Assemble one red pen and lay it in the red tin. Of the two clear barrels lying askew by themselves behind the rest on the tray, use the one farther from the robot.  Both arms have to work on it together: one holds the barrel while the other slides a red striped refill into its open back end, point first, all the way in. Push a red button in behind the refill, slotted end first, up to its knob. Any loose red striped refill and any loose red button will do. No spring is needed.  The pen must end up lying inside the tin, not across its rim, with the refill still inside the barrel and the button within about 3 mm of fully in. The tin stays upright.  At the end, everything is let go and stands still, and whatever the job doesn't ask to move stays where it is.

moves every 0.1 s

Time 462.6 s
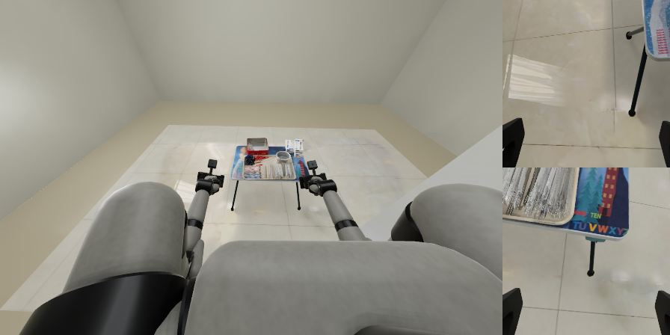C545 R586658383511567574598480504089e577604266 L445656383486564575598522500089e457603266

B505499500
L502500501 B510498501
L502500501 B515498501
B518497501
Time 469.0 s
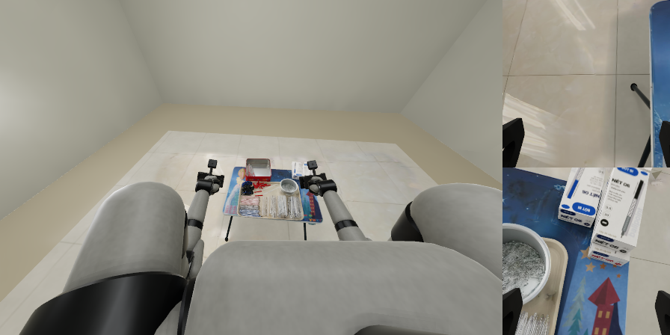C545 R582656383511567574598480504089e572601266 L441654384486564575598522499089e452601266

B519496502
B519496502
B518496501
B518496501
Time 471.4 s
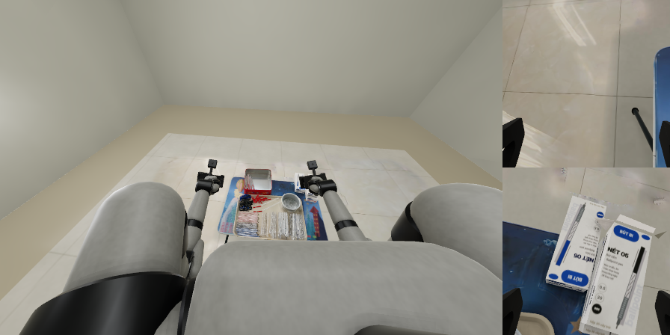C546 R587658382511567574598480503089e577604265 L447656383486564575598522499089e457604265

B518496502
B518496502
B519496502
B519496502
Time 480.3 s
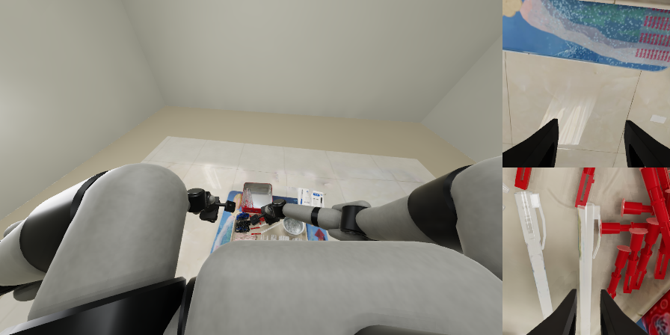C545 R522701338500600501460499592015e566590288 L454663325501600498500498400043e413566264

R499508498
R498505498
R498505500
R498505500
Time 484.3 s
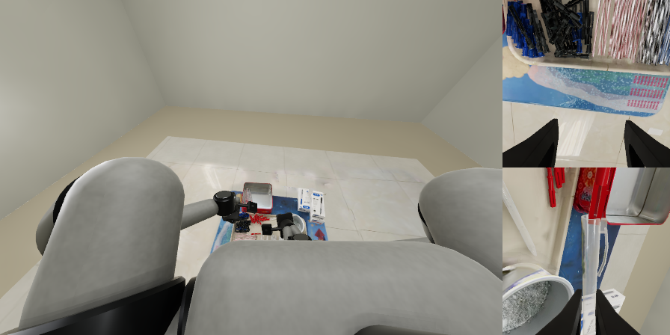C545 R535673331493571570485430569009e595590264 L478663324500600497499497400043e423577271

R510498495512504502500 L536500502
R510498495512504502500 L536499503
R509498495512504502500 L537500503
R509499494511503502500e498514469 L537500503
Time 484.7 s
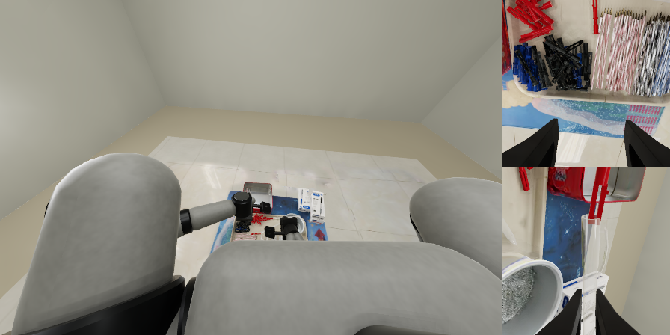C545 R539671330496556583491417556009e594594257 L492663324501600497499497400043e431582277

R509499493511503502500e496515466 L537501503
R508500489510503503500 L536502503
R504501488509502503500 L535503502
R504501495506502502500 L523501502
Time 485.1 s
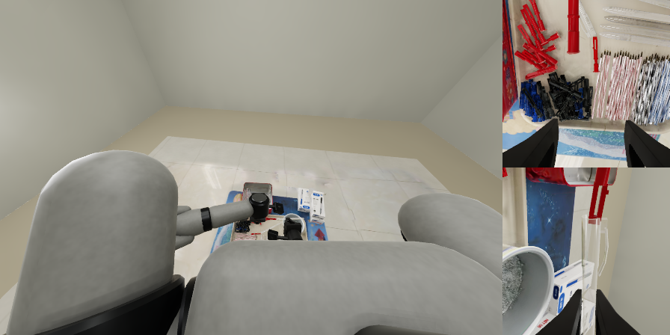C545 R543670328499544590495410543009e592599246 L506664324501600497499497400043e441586281

R503500496505502501500 L517501501
R500498496505501502500 L515503501
R500499496505501502500 L517503500
R500500496504501502500e487509474 L515502501
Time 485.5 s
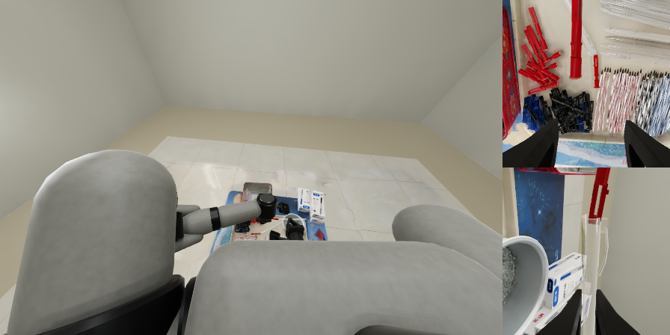C545 R545669327501536593497407536009e589602237 L511665325501600497499498400043e446588283

R499500496503501502500 L512502501
R497501496502501502500 L510502500
R499500498 L509502499
R501499499503501501500 L508502499
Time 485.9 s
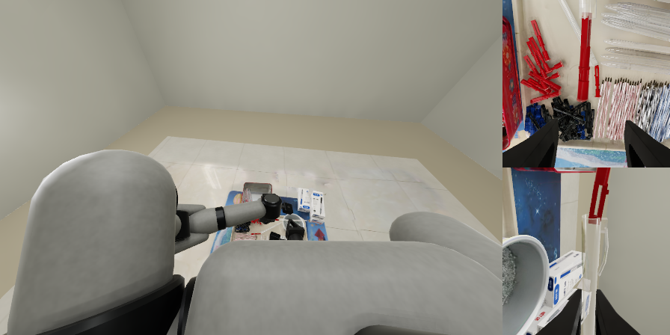C545 R545669326501534594499406534009e586604232 L515665325501600498499498400043e449589284

R501498499504500501500e486506480 L508502499
R500500497 L508502499
R497502496 L505501500
R498500499e495502495 L502501499
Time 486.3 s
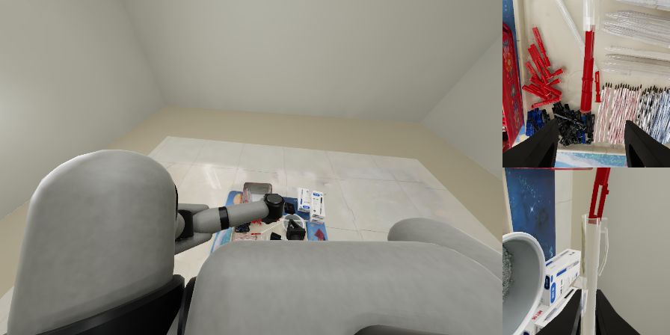C545 R546669326502531595500405531009e583605227 L517665325501600498499498400043e451589285

R498500501e495502495
R499502500
R499503499
hold
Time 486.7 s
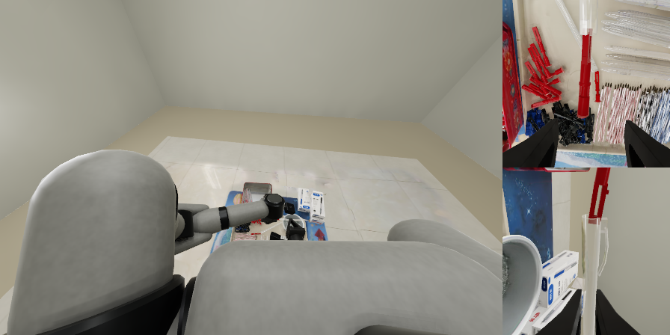C545 R545668326501530595500405530009e582605226 L517665325501600498499498400043e451589285

hold
hold
hold
hold
hold
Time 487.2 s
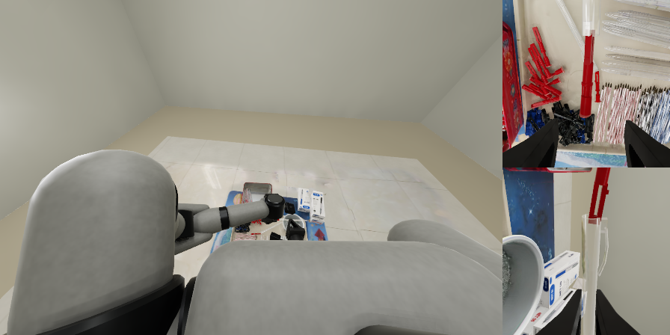C545 R545669326501531595500405531009e582605226 L517665325501600498499498400043e451589285

L503501502502503500481
L506501503504506500481
L507501503504506500492
L506501504503503500491
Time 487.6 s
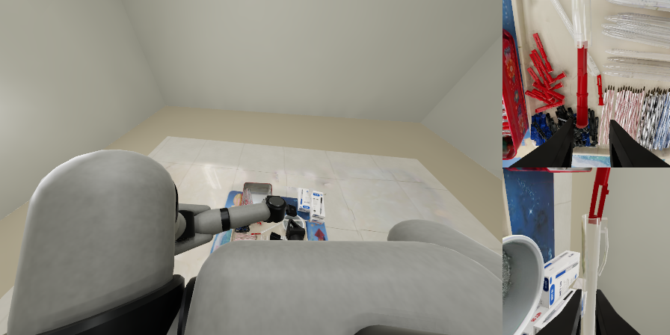C545 R545669326501531595500405531009e582605226 L518666325500600500494500400021e452589285

L505503504502501499491
L505503503501501499495
L504504501
L502502501
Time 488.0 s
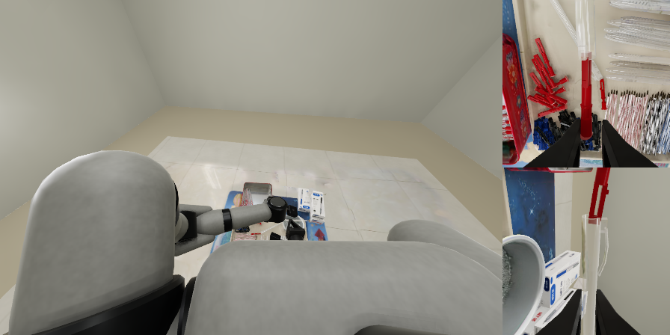C545 R545669326501531595500405531009e582605226 L519668325500600501493501400013e453590285

hold
hold
hold
hold
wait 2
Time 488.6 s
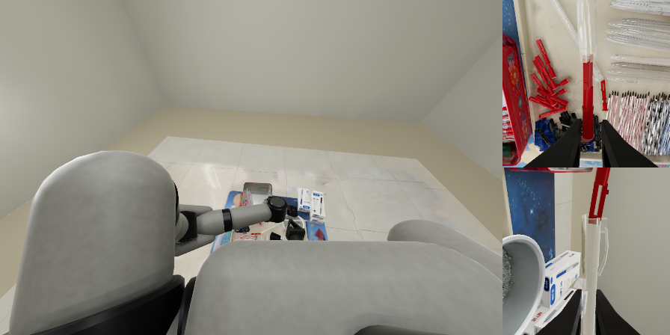C545 R545669326501531595500405531009e582605226 L520668326501600501493501400013e453590285

hold
hold
L500500501
hold
L500500501500500500492
L500500500500500500492
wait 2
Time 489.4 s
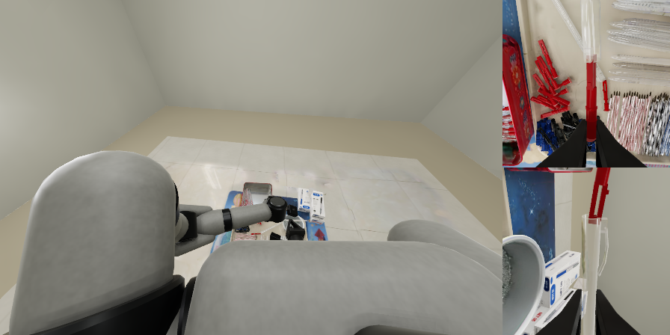C545 R545669326501531595500405531009e582605226 L520668326501600502493502400006e453590285

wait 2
L499500500500500500507
L498500500
L496500500
L495501500
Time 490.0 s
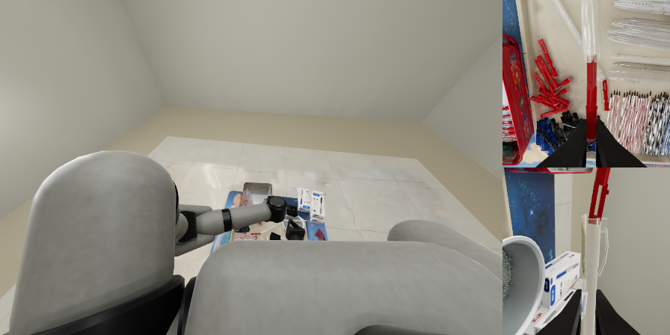C545 R545669326501531595500405531009e582605226 L519668326501600502493502400006e452590285

L493500501
L491500501
L489501500
L487502499
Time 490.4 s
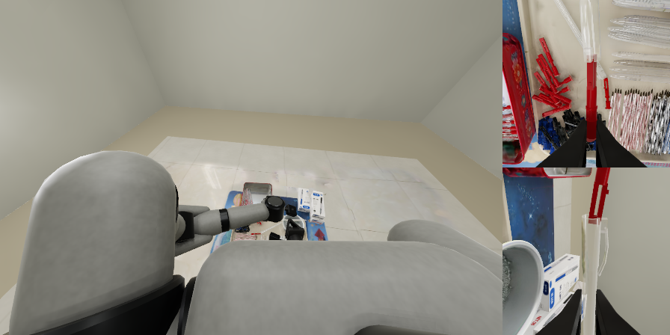C545 R544668326500531595501405531009e582605226 L518667326502600502492502400006e451590284

R503501500 L487503499
R504501500 L489503499
R505501500 L491503499
R505502500 L492503499
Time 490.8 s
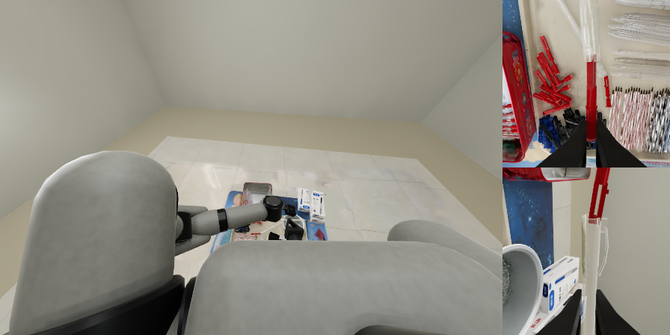C545 R543668326499531595501405531009e581605225 L518667326503600502492502400006e450590284

R505502500 L492503499
R505502500 L492503499
R505502500 L492503499
R505501500 L492503499
R505502500 L492503499
R505502500 L491503500
R505501500 L491503500
R505501500e490503489 L489504501
R506502500e488503486 L487504502
R506503499 L485504503
R506502500 L483505504500498503500
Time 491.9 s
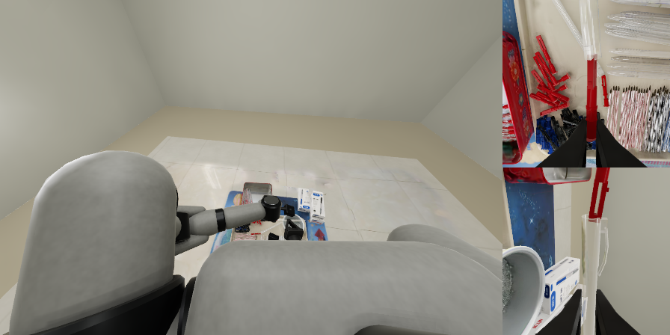C545 R542668326499531595501405531009e578606222 L517667326504600501491501400006e449589284

R508501502 L483504506501498503500
R508501502e492502493 L483505506501498503500
R508501502e492502493 L483505506501498503500
R509502500500503498500 L484504505500498503500
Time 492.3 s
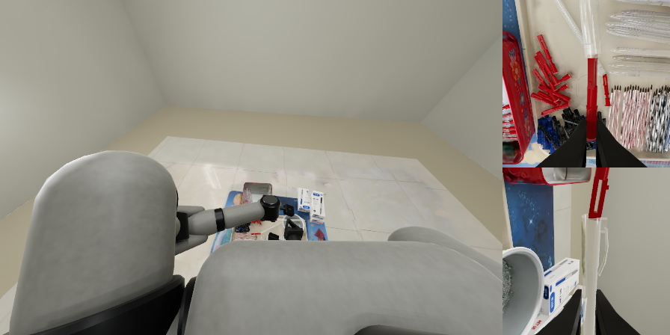C545 R542668326499531595501405531009e576606220 L517667326504600501490501400006e448589283

R508502500 L484504504500497503500
R509501501 L484504505501497503500
R509501501 L485504504501498503500
R510501501 L485504504501498503500
R509501501 L486504504501497503500
R509501501 L486504504501497503500
R509501501 L484505505501497503500
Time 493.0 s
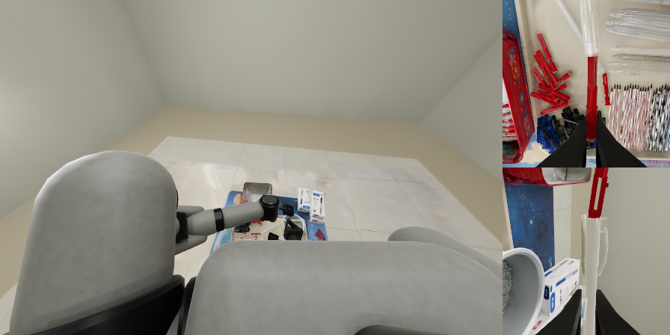C545 R543668326500530595501405530009e576607220 L515667326504600501491501400006e447589283

R509501501 L482505505501497503500
R504501500 L484504505
R497501498 L493500503
R498501498 L485500505
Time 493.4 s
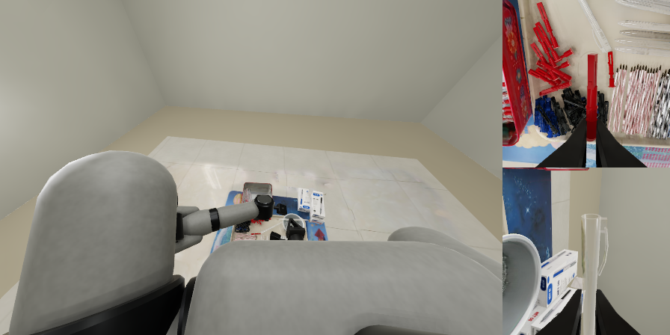C545 R545668326502530595500405530009e576607220 L508669328500600502494502400006e445588282

R498501499 L479501504
R498501499 L475509503498499499500
R498501499 L477518500495499498500
L487528498493498497500
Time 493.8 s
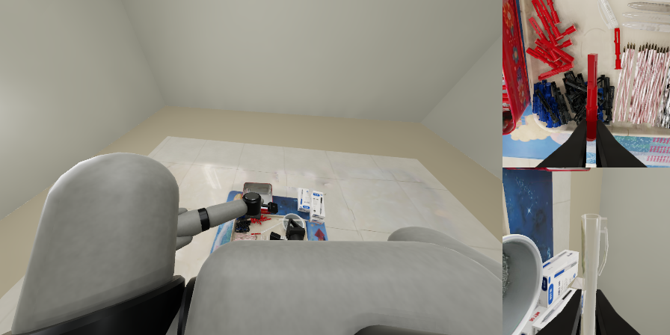C545 R545669326502530595500405530009e576606220 L499673330502600498495499400006e440588280

L494536496491496498500
L503534495491496497500
L511529497493497495500
L510526499494497495500
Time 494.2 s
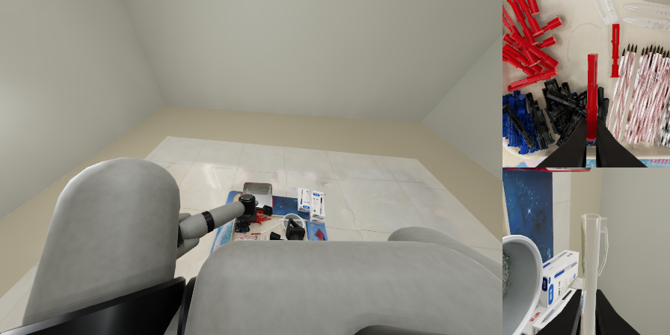C545 R545669326502530595500405530009e576606220 L496687330505599487500487401006e445592279

L508523497494497496500
L509518498495498497500
L509513499496499497500
L509510500497499497500
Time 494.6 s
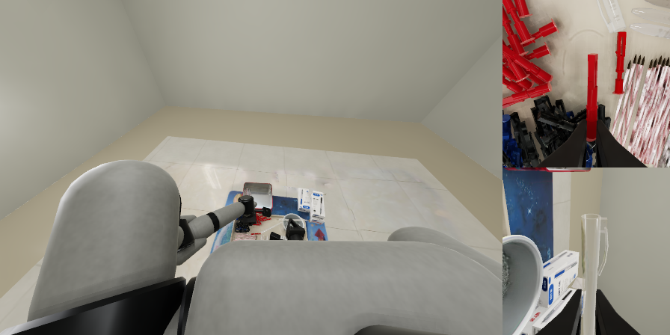C545 R545669326502530595500405530009e576606220 L497694330508598481503481402006e450595280

L508506499
L507505498
L507506499
L505507500
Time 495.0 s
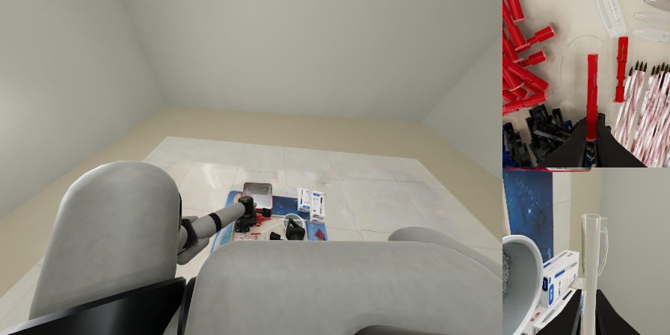C545 R545669326502530595500405530009e576606220 L497696329509598480503479402006e452596280

L506507500
L507505501
L506503501
L505502502
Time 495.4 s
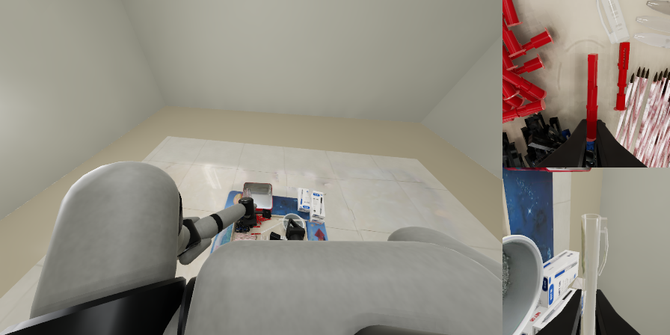C545 R545669326502530595500405530009e576606220 L498698329510597479504479402006e453596280

L504502502
L504502501
L504500501
L505500502
L504500502
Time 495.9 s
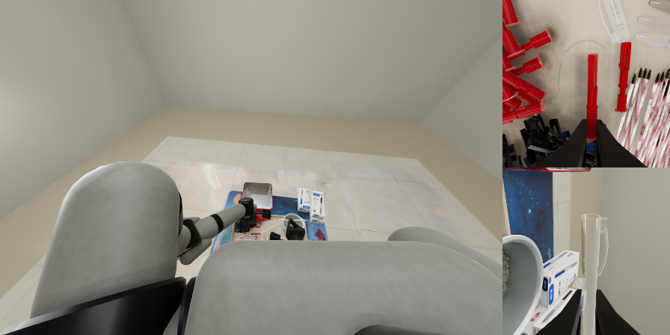C545 R545669326502530595500405531009e576606220 L498699329510597479504479402006e454596280

L504500502
L503500501
L503500501
hold
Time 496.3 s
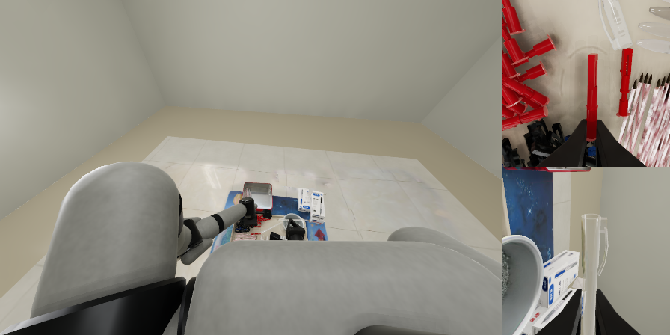C545 R545669326502530595500405531009e576606220 L499699329510597480503479402006e454597280

hold
hold
hold
L499504499
L500508498
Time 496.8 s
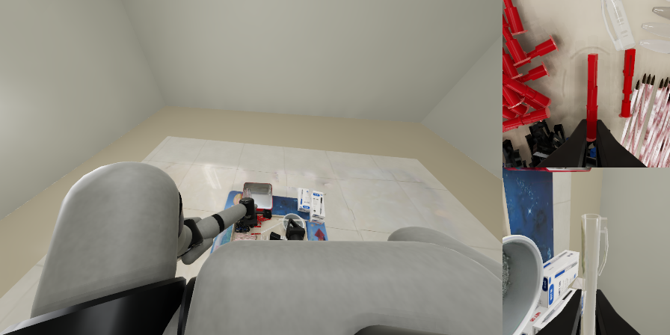C545 R545669326502530595500405531009e576606220 L499700329510598480503480402006e455597280

L500507497
L502506498
L502505501
L501505500
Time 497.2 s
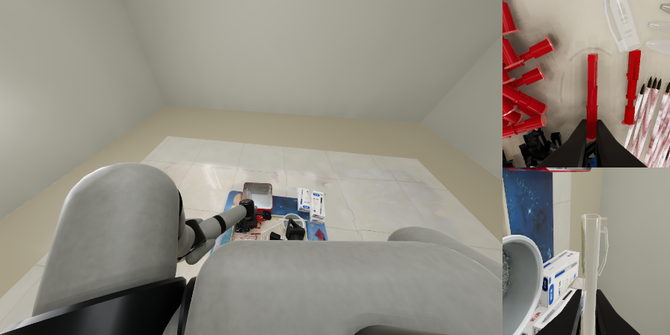C545 R545669326502530595500405531009e576606220 L499702329510597480503480402006e457598280

L502505500
L501505500
L501504500
L502503500
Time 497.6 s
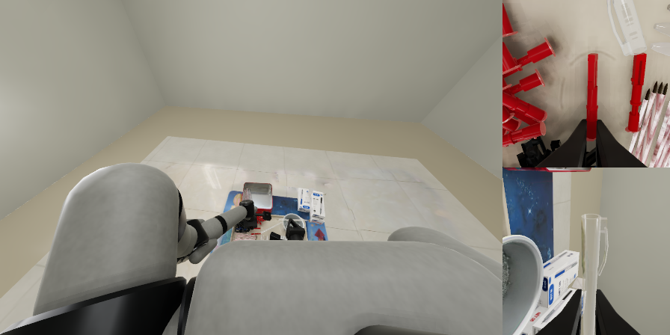C545 R545669326502530595500405531009e576606220 L499704329510597480503479402006e458598280

L501502500
L501502499
L500501499500500500514
L500501499500500500510
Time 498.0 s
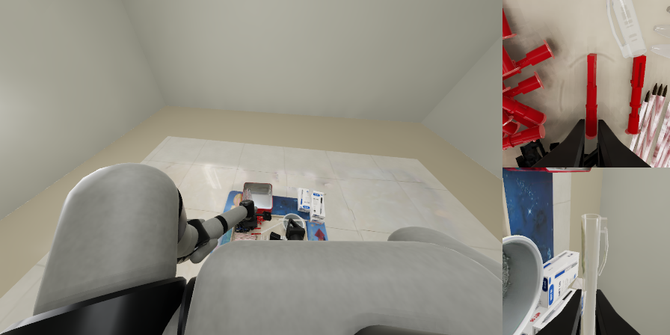C545 R545669326501530595500405531009e576606220 L499704328510597479503479402012e458598281

L500501500500500500506
L500500500 B500500500
L500500500
hold
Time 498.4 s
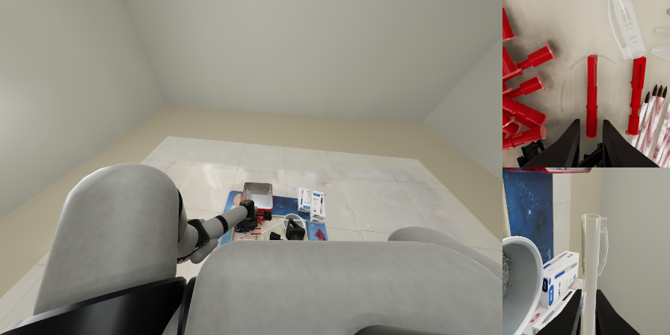C545 R545669326502531595500405531009e576606220 L499704329510597480503479402014e458598281

L500499500
L499498500
L499497500
L499498499
L498499499
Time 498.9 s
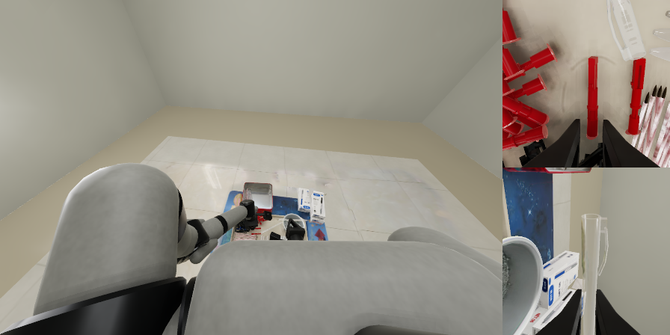C545 R545669326502531595500405531009e576606220 L500704329511597480503480402014e458598280

L497499499
L497499499
hold
hold
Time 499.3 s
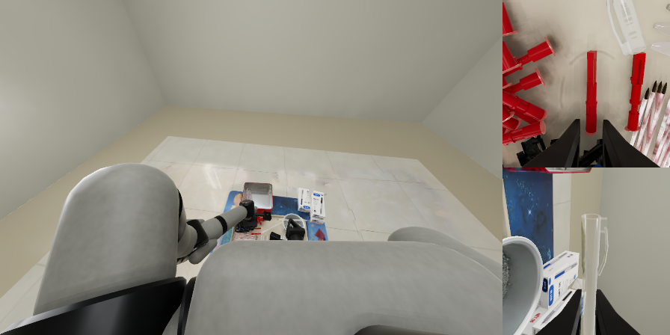C545 R545669326502531595500405531009e576606220 L499704329510597480503480402014e458598280

hold
hold
hold
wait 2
L501497500506501503500
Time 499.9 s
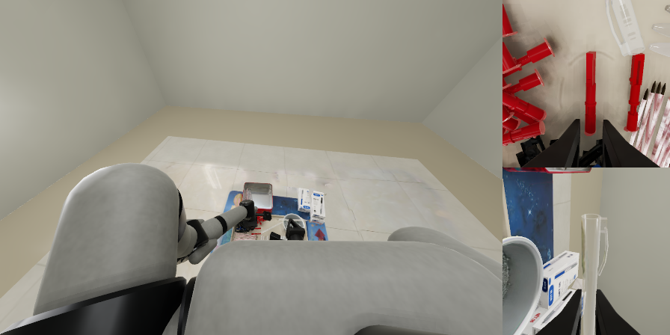C545 R545669326502531595500405531009e576606220 L499703328509598481503481402014e457598280

L501494499512501507500
L501493498515501507491
L497497494514501506491
L495502496508500504500
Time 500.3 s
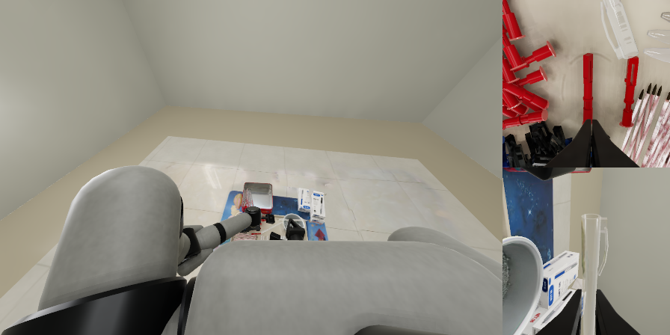C545 R545669326502531595500405531009e576606220 L500700328501600498503498400001e454599276

L497505499502500501505
L500505503501500500505
L500506504501500501505
L504505502501501500505
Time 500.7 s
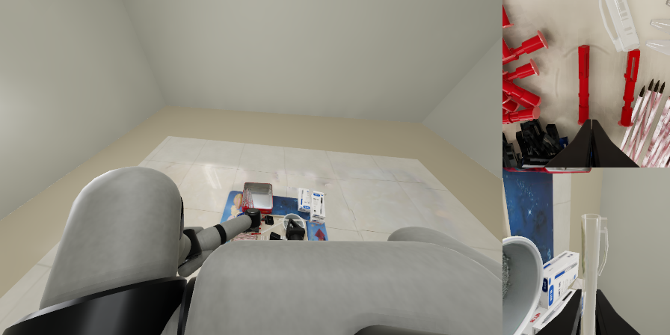C545 R545669326502531595500405531009e576606220 L499702327500600498504498400001e455600275

L505504502502501499505
L502503502502501500505
L501503501501501500505
L502502502501501500505
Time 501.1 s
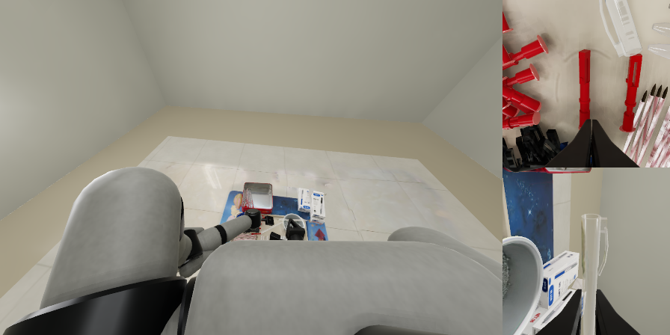C545 R545669326502531595500405531009e576606220 L499703328500600499503499400001e455600275

L503501503501500499505
L502500505501500499505
L502500505501500500505
L502500505500501500505
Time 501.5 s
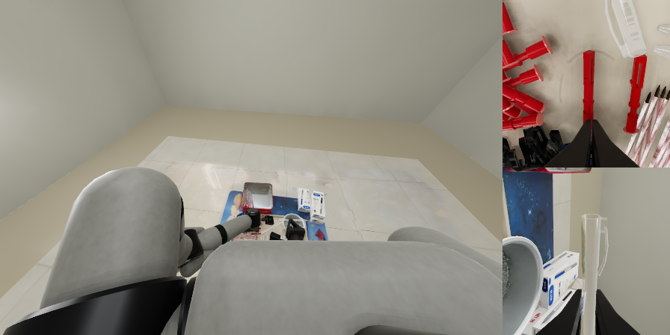C545 R545669326502531595500405531009e576606220 L499703328500600499504499400001e456600275

L502500505501501500505
L502500506501501500505
L501500506501500500505
L501498506501501500505
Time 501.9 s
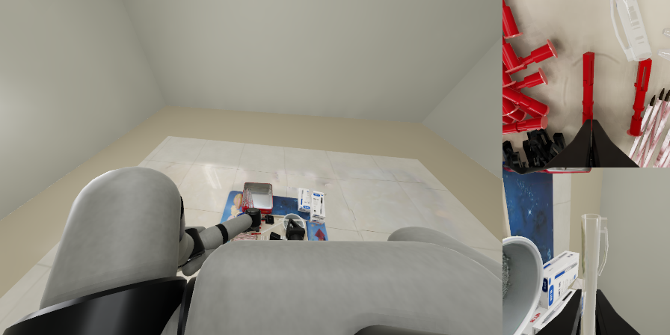C545 R545669326502531595500405531009e576606220 L499703329500600499504499400001e456600276

L501498503501501500505
L501495503501501500505
L500492502501500500505
L495484498500501500511
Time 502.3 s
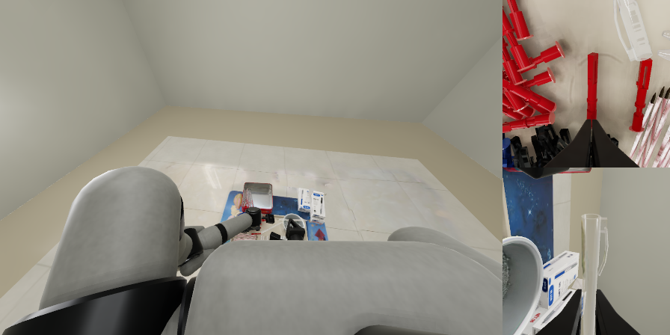C545 R545669326502531595500405531009e576606220 L500700329501600500503500400003e454599276

L489478496500502501511
L478485490499504501510
L472493487498507501506
L478500489498505501500
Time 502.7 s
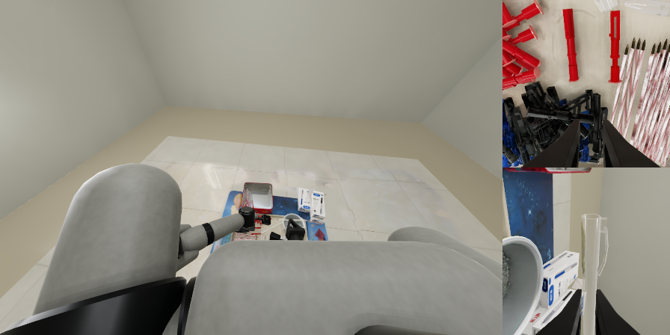C545 R545669326502531595500405531009e576606220 L492695325500600499497499400015e444595274

L483501491499504501505
L489498492499506499500
L487499491499506499500
L484500494499504501500
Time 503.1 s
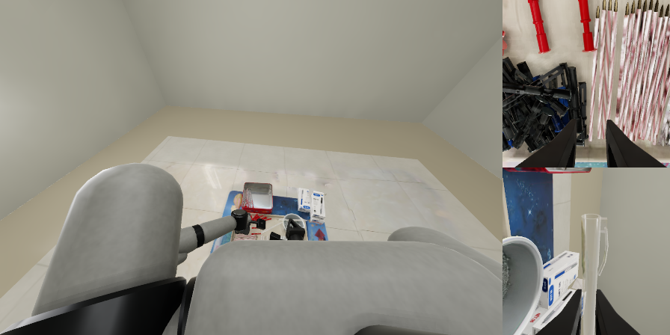C545 R545669326502531595500405531009e576606220 L487695322500600497491497400019e439593272

L491500497
L499503500
L501506501
L502508501
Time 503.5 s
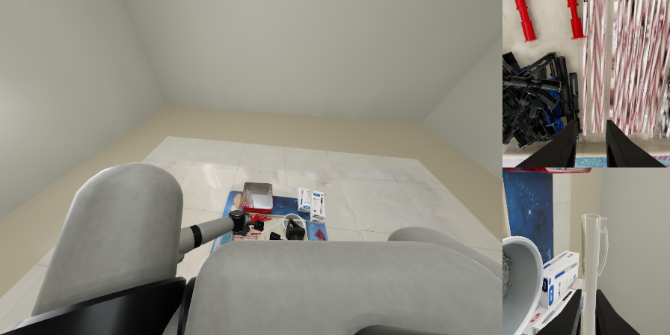C545 R545669326502531595500405531009e576606220 L485696321499600496489496401019e438592272

L502505501
L504505501
L504506501
L503506501
